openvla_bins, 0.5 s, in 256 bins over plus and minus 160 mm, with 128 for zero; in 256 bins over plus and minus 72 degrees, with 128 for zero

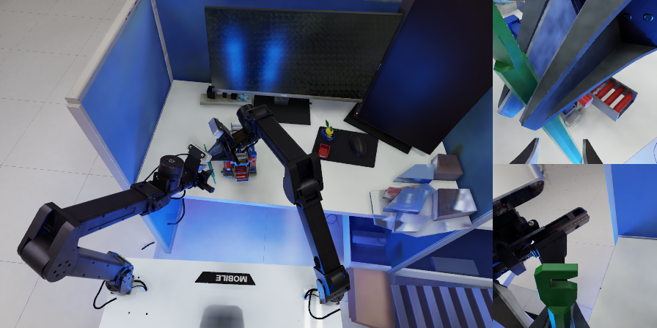R -120 -22 927, -88 47 2, -31 -61 73, 10. L -126 15 944, 53 -28 80, 78 52 -34, 27. Camera 946, 3 -56 -83

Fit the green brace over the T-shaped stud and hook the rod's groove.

128 128 128 128 128 128 0 127 136 127 128 132 111 77
